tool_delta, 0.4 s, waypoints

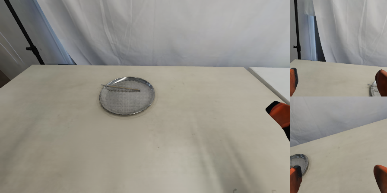R 278 167 124, -6 23 97, 95 32 -1, 93. L -334 109 127, -12 0 99, 99 0 12, 93. Camera 392, 1 71 71, 100 -1 0

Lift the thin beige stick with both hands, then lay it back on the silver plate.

R552455546501473469489 L530499558503468539490
